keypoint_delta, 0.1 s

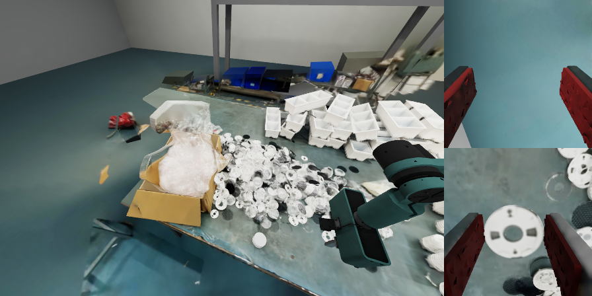R 311 483 108, -1 100 0, 29 0 96, 33. L -725 311 111, -73 68 6, 67 70 25, 46. Base. Camera 600, 0 72 69, 100 0 0

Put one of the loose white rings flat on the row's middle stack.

R502501501502499503499500495 L500500500497497499503503501
